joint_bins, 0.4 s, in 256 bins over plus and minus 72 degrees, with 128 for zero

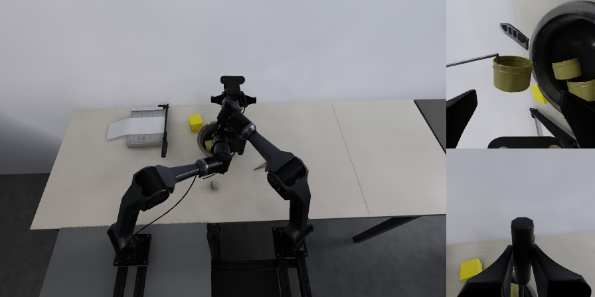R joints 38 108 -103 -51 49 62, 493 -107 333, 87 -9 -48, -10 -100 2, 22. L joints -56 119 -86 78 49 -3, 413 -53 198, 89 -4 -46, -44 24 -87, 100. Camera -191 -31 1031, 53 -3 -85, -5 -100 0

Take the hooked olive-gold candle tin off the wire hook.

128 128 128 128 129 128 0 128 132 124 131 129 128 255
